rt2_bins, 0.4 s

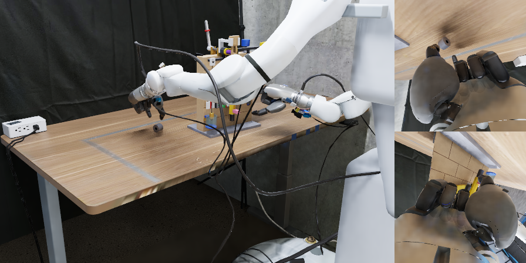R 394 8 102, 70 20 -68, -71 13 -70, 29, tips -81 -144 223, -77 -180 224, -38 -138 130, -17 -140 127, 0 -149 119. L 645 270 67, 6 -26 -96, 98 22 0, 44, tips -60 143 220, -59 199 221, -22 149 125, -2 151 121, 15 158 110. Camera -520 1135 496, 69 -64 -32, -68 -73 0

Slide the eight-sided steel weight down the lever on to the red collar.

0 131 128 116 181 156 123 171 128 128 128 128 128 128 128 128 128 128 128 128 128 128 128 128 128 128 128 128 128 127 128 128 128 128 128 128 128 128 128 128 128 128 128 128 128
